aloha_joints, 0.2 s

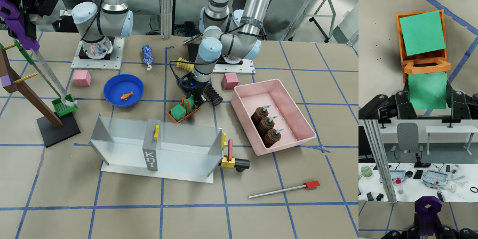R joints 88 -105 101 -144 -86 -3, 570 -242 563, 84 4 -54, 5 -100 1, 23. L joints -104 -96 -138 -30 85 -318, 354 121 42, 8 -11 -99, -83 -55 0, 50. Camera 874 6 796, -50 7 -87, 2 100 7
[-1.822, -1.682, -2.402, -0.517, 1.480, -5.550, 0.57, 1.531, -1.829, 1.760, -2.507, -1.500, -0.053, 0.26]

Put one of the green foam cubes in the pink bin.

[-1.822, -1.684, -2.402, -0.514, 1.480, -5.550, 0.11, 1.531, -1.829, 1.760, -2.507, -1.500, -0.053, 0.00]
